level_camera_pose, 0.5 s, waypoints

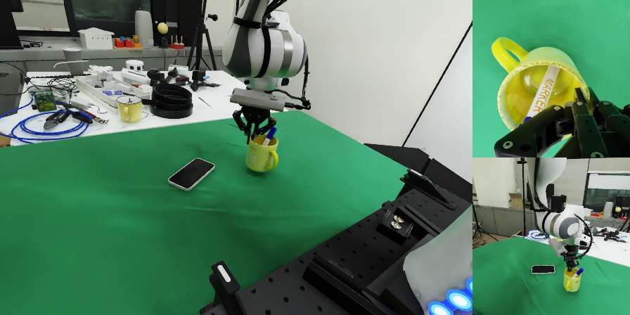R 93 358 681, 1 100 2, -98 1 20, 9. Camera 459, 7 53 85, 99 -13 0
R523589420501600502402501520009

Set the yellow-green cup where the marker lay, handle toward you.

R521590422500600501402499519000
